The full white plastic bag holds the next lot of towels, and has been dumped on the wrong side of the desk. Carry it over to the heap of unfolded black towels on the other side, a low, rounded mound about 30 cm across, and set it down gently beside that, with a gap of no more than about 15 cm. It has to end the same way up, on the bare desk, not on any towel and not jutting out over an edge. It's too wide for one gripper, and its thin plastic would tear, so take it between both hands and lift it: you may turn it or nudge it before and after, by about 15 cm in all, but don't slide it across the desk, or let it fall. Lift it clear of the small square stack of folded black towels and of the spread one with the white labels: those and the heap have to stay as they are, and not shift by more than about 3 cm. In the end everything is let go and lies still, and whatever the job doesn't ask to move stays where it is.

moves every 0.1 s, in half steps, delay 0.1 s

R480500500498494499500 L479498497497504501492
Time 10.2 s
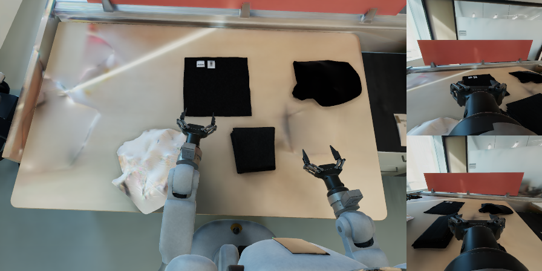C570 R604732322487527595599500514102e626707161 L499730359518525595598501481102e473724198

R460500497496488498500 L458494496497508503492
R442496498497484497490 L431490493496508505482e416474502
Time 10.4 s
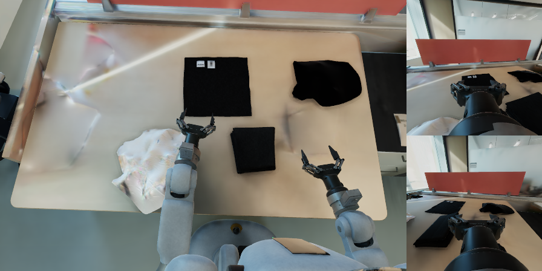C570 R602733322485528595599500516102e626707162 L497729359520526594598500479098e470724198

R435496497497482497490 L428492489494510504486e408466500
R440496497499484497493 L434494490495508506491
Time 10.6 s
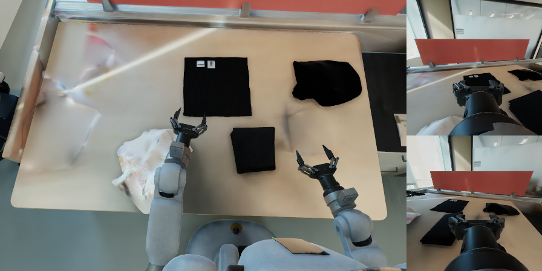C570 R596733321480530593598499522098e628708163 L490728358523528593597501476088e463721198

R442496498499486497492 L437498489493508506484
R436498495497484497493 L432500485492510503486
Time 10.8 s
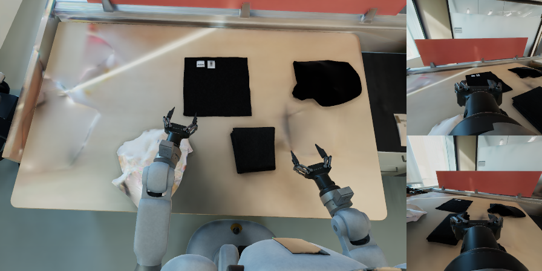C570 R591732321475531592596498527093e629708165 L484728357526530592596502472081e456718198

R434496496497482497495e525510527 L422496487494508504490
R435498497497482497492 L423502485493508506484e429452492
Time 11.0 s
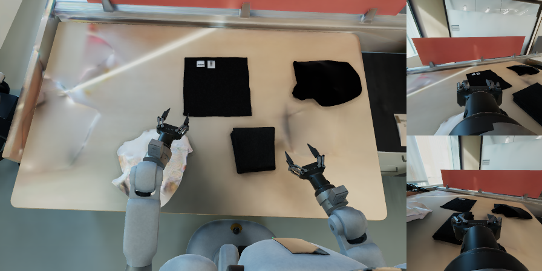C570 R584733321470532590595498532088e631709167 L477727355529532590595502468070e450715198

R434498495497482497493 L424502483493510506486e427446491
R434498495497484497495 L425504482493510506490
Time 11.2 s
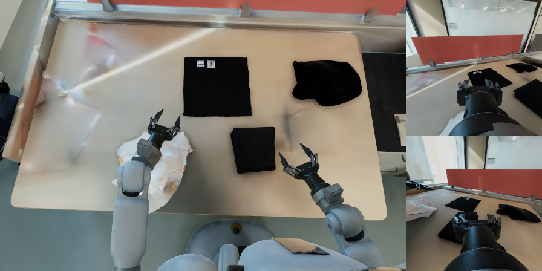C570 R578733320465534587593497538084e633711170 L470727353532535588594503465062e443710197

R434500495496484498492 L426506480494508504484
R434500495496482498493 L426506480494508504486
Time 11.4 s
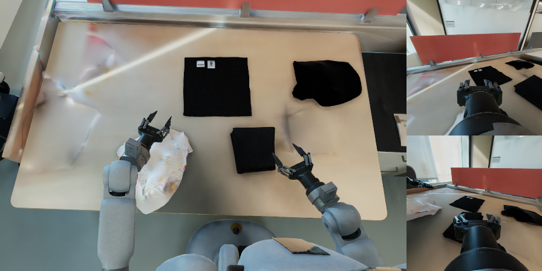C570 R572733320461536585590496543081e634712172 L464727351535537586592504461054e438706197

R438502496497482497495 L426506480494508504491e450448493
R436504495497484497493 L425506477494508504485e451446496
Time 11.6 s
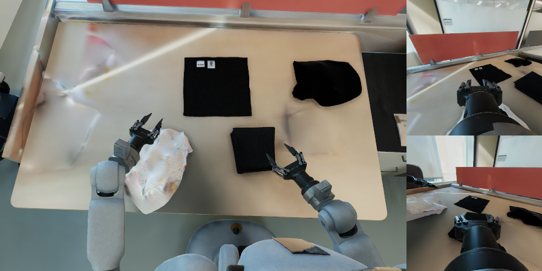C570 R565733319456537582587496549076e634714176 L457727349537539584591504458044e433701196

R435506493497484497494 L424512474493510506486
R435506493497482497495 L427512476494508504490
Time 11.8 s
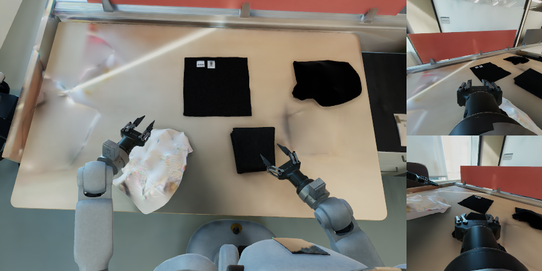C570 R559733319452539579584496553072e635716180 L450728347540541582589505454036e429696195

R436506495497482497492e508518550 L426512475492508503484
R436508495497484497493 L426512473492510503486
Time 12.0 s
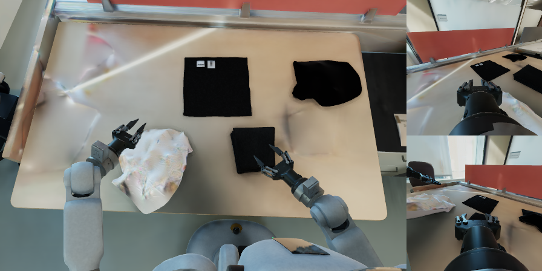C570 R553734318448540575581495559069e635717184 L443729344543544579587504451029e426692196

R435510493495484496495 L426510475493508506490
R435512493495482498492 L427516472493508506486
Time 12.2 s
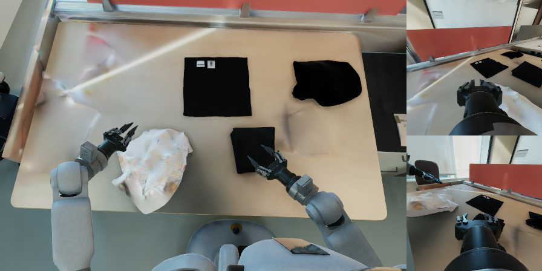C570 R547735317444542572577495563064e635719189 L437729341545546576585504447019e423689197

R433508494496480498493 L428518470494510504488
R437512494497482497495 L427520472492508503493
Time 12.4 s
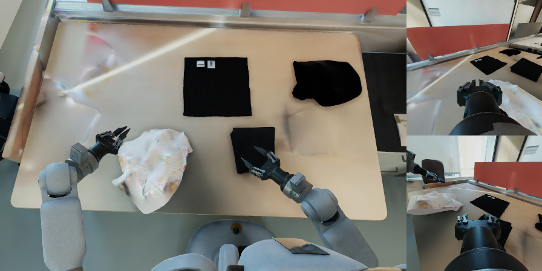C570 R540736316440544567573496568060e634721193 L431730338548548573582505444009e421686197

R435514493497482497500 L428524470491508505494
R433516492495482496500 L432524467493510506500
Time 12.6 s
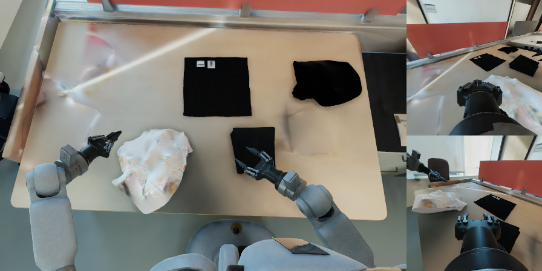C570 R534737316436545563568496573057e634723199 L424732336550551570580504440001e418683199

R435518493495482496500 L432526467491510505500
R433518492495480496500 L435532464491510505500
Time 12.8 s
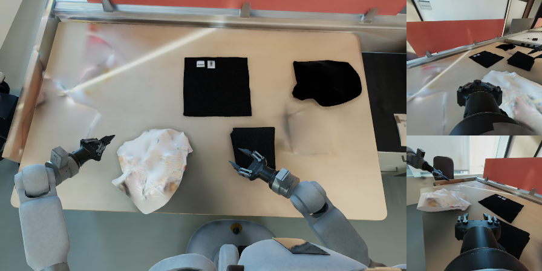C570 R527739315433547557564496577057e632724204 L418734332552553567577504437000e416680201

R433524492495478496500e498506572 L437534465491510505500
R435524493495478496500 L439536464491510505500
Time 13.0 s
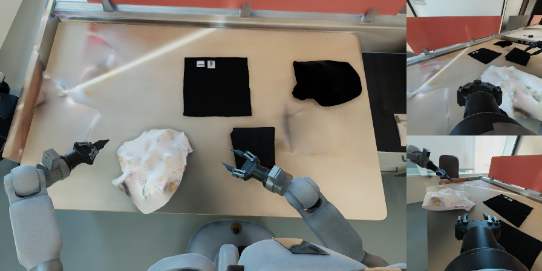C570 R520741314430549552558497582057e631725210 L412737328554556563574503433000e414677204

R438530492496478494500 L446540465491512505500
R442532492494480493500 L454542466491512505500e480466539
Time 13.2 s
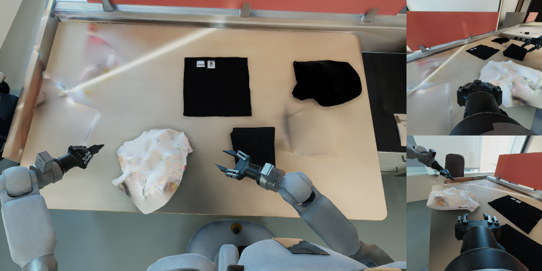C570 R514743313426550545551497586057e632725218 L407741325556559559571503430000e413675208

R449528492495482496500e503490576 L460538471491508505500e482464536
R464526497498484495500 L468532474493508506500
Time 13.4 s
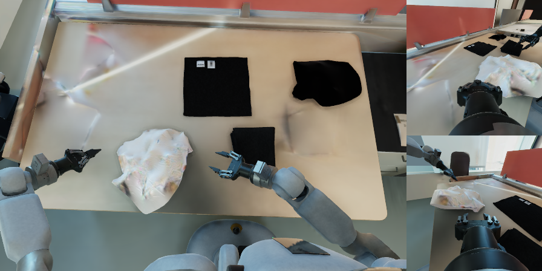C570 R508745312424552539545498589057e632724226 L403745322557561555568502427000e411672211

R479516497497492497500 L482518485
R483512499499494497500 L489514491497502501500
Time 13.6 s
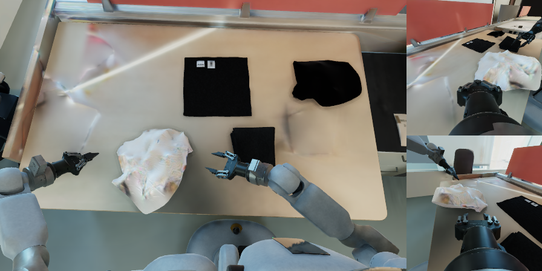C570 R505748312423554535541498591057e632724231 L401748319558563552566501425000e410670214

R480512495498492499500 L492516490497504501500e492480518
R482514496498492499500 L492518490497506501500e491478520
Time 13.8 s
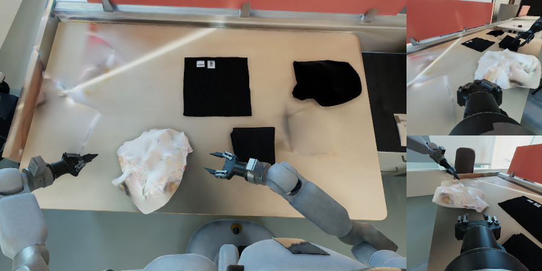C570 R503749312423554533539498592057e631723233 L400749318558564551565501424000e410670215

R486512498498494499500e504492530 L489516491497504503500
R486510496499494497500e507490534 L493512492
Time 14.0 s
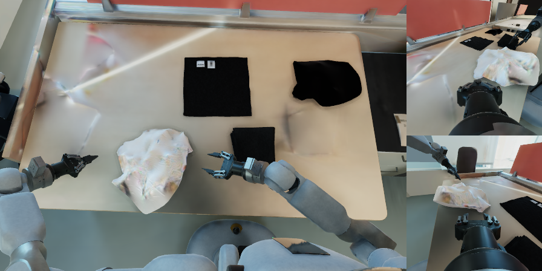C570 R502750311422554531536499593057e631723235 L399751317559564549564500423000e409668217

R489512500499494497500 L494510493497502501500
R490512498499494497500 L495512491497504501500e496488514
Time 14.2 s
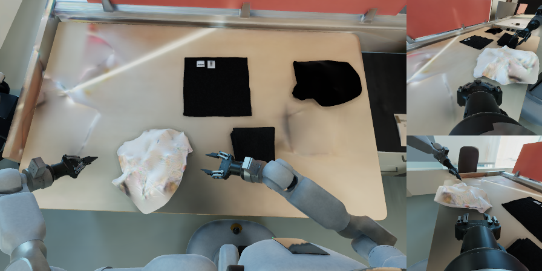C570 R500751311422555529534499594057e632722238 L399752317559565548563500422000e409668218

R488512497498494499500 L495512491499504502500e495486515
R492506499 L492508494
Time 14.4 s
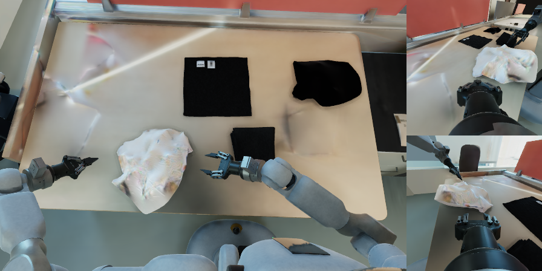C570 R499752311422556527532500595057e631722240 L399754315560565546562499421000e409667219

R497504501e505494513
Re507494510 L498498504
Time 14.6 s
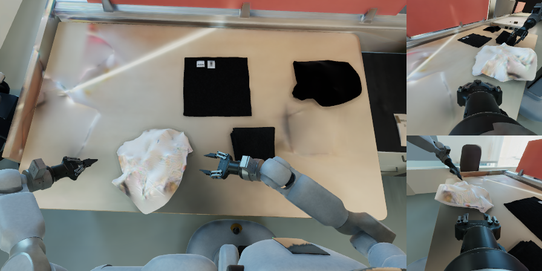C570 R499752311421556526532500595057e631722241 L398754315559566546561500421000e409666220

hold
hold
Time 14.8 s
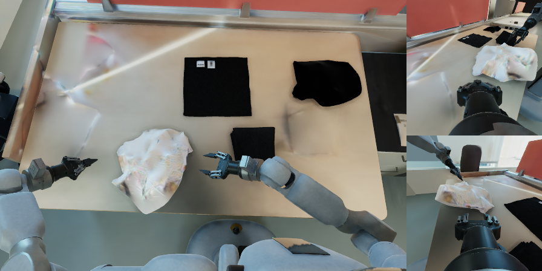C570 R498752311421556526531500595057e632721242 L398754315559566546562500421000e409666220

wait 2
R496516498 L503514499
R490530498 L510528498
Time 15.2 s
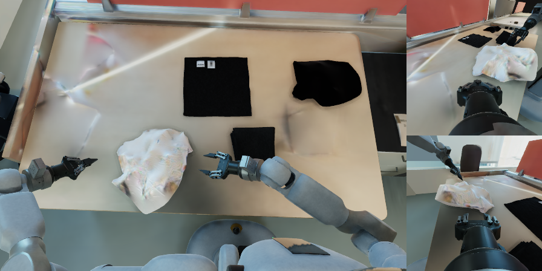C570 R498753311421556526531500595057e632721241 L398755315559566546561500421000e409667220

R479550497 L520548496
R469560495 L528556497
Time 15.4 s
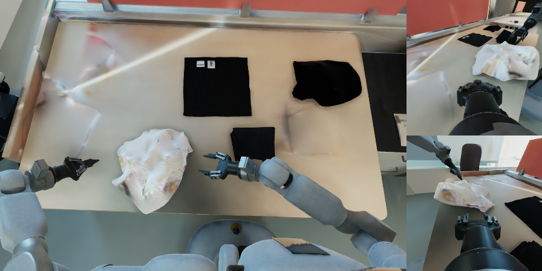C570 R497756311421556526531499595057e631721241 L399758315559566546562500421000e409669220

R461564494499502497500e473506512 L535556496e505516502
R457562494e468504516 L537552497e504510502
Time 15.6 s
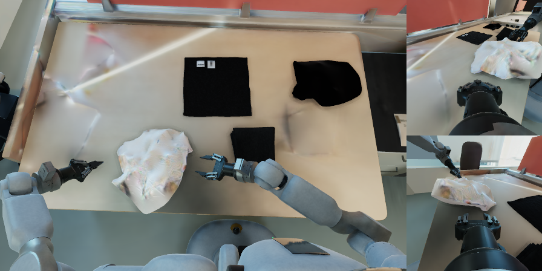C570 R494762311421556527532499595057e628722241 L402764315559566547562500421000e410671220

R457540494 L537538495
R464526497 L534524498498502499500
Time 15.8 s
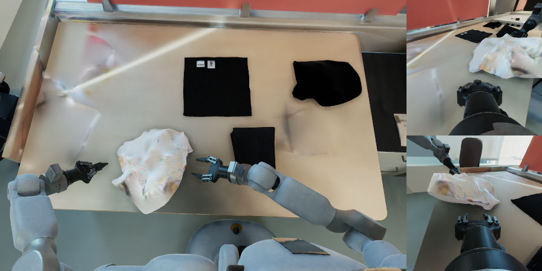C570 R490768310422556527532499595057e625723243 L405769314559566547562500421000e411672220

R469510501 L530512496
R471502500e486496522 L530504496
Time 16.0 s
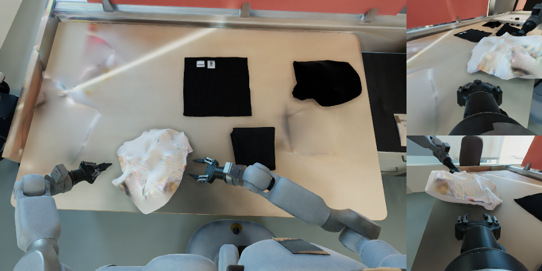C570 R487770310422557527532500595057e622723244 L408771314559566546561500421000e411672219

R478494499501498503500e497492525 L528500495
R480488495 L526498496499504497500
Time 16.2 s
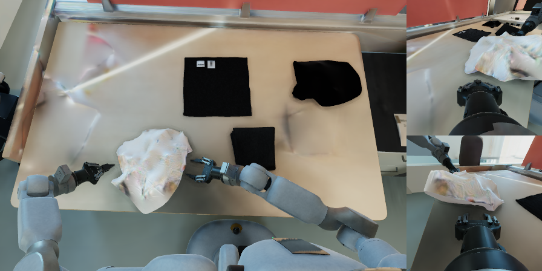C570 R485770310422556527532500595057e621723245 L410771314559567546562500421000e410671218

R479486493501498503509 L527498494500506496500
R475484491500498504510 L528498495500506496500
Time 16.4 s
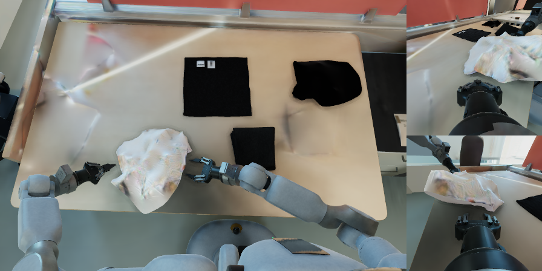C570 R484770310422556527532499595058e621722247 L411771314559567546561500421000e410670218

R473486492500496504516e496492523 L527500494
R475486493500496504511e499490526 L527500494
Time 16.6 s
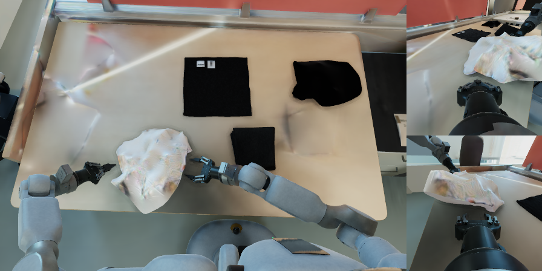C570 R483770310422556527532499595065e621722247 L411771314559567546561500421000e410671218

R478478490502496505512 L528492495500504496500
R477470488499498506508 L528484495500506496500
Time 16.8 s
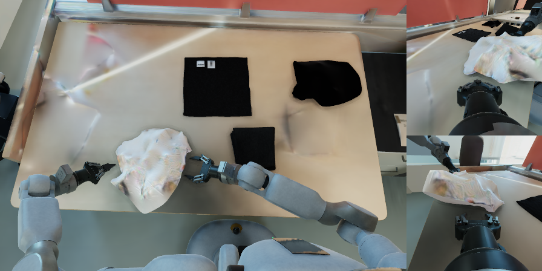C570 R483770311422557527532499595073e621721250 L411771314559567546562500421000e410670217

R478450486499496506505 L528466497500506496500
R477430488501496507500e506486527 L526452496500506496500
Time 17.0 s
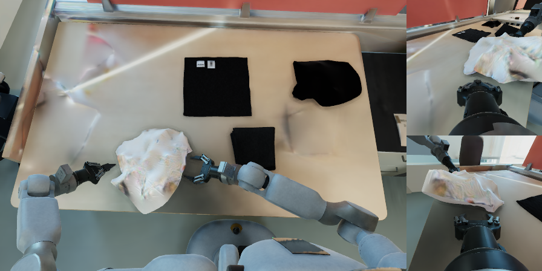C570 R483770311422557527532499595078e622721250 L411769314559567546561500421000e409668217

R477410492501498507500e511482534 L525438498500504496500
R480404491502496505500 L527432494500504496500
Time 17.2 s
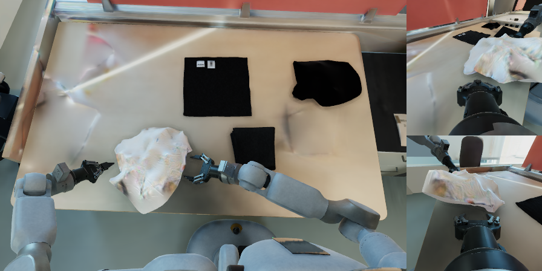C570 R483765310422557527532500595079e623720252 L411764314559567546561500421000e408663216

R480410491504496506500 L528436495499506497500
R481416494503498508500 L530444496499506497500e498478475
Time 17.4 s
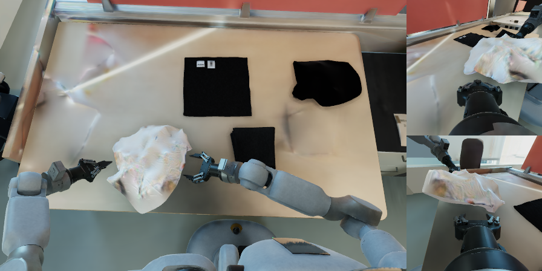C570 R483758310423557527532500595079e623718254 L411757314559567546562500421000e407657215

R480440491501498507500e503486523 L528466495500506496500
R480460491501496507500e501488522 L529488493500506496500
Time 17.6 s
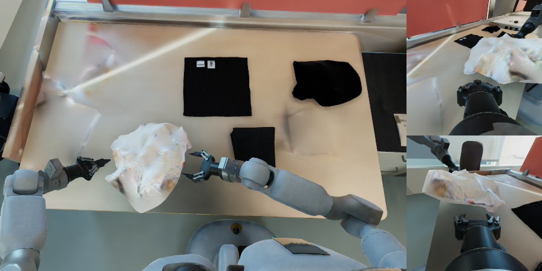C570 R483754310423557527533500595079e624718256 L411753314558567546562500422000e407656213

R480472491502496505500 L528498491500506496500
R480474491501496507500 L527498493500506496500
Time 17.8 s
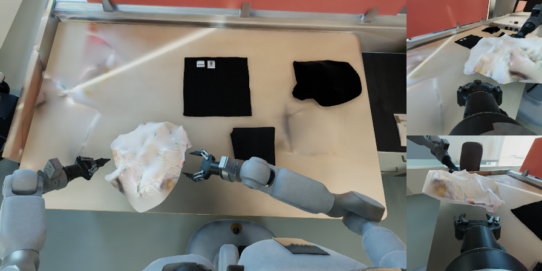C570 R483753311423557527532499595080e625716257 L411752314558567546562500422000e407655212

R480474491501496507500 L527496493500508496500
R480474491501496507500 L527496493500508496500
